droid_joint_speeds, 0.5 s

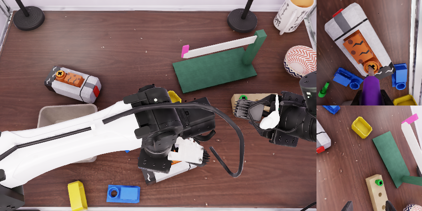R joints 38 59 53 -44 -1 -46, 228 -221 210, 50 40 -77, 86 -22 45, 41. L joints -70 126 120 -83 0 31, 149 -1 135, 0 -1 -100, -98 19 0, 22. Camera 3 0 723, 43 0 -90, 0 -100 0

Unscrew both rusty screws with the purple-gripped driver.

[0.00, 0.00, 0.00, 0.00, 0.00, 0.00, 0.57, 0.00, -0.01, -0.02, 0.01, 0.01, -0.20, 1.00]
